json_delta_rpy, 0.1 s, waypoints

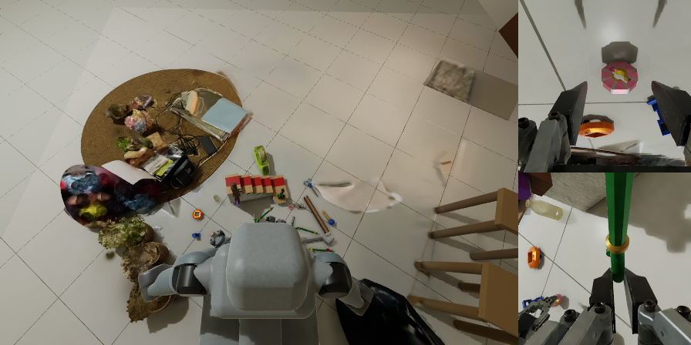R 262 16 173, 46 48 -75, -4 -83 -55, 10. L 201 290 48, 30 40 -87, -81 59 -1, 55. Camera 27 25 1453, 41 -1 -91, 0 -100 2

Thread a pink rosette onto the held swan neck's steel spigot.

{"right": {"position": {"x": -0.2, "y": -0.8, "z": 0.1}, "grip": 0.00}, "left": {"position": {"x": 11.3, "y": 17.0, "z": -26.3}, "rotation": {"roll": 0.5, "pitch": -0.1, "yaw": 0.3}, "grip": 0.55}}
